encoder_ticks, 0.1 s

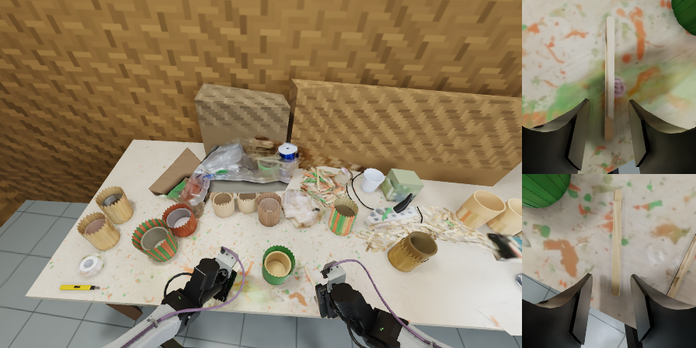R joints 51 55 18 -6 18 20, 191 -143 44, 68 34 -66, 41 -91 -4, 44. L joints -29 59 16 0 1 1, 227 184 33, 64 -37 -68, -50 -87 0, 44. Camera -43 65 870, 68 1 -73, 4 -100 2
2624,2676,2250,1978,2252,2270,44,1723,2715,2233,2048,2060,2059,44

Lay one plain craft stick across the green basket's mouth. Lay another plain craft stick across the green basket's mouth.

2632,2704,2246,1972,2264,2284,43,1722,2732,2232,2051,2059,2061,43
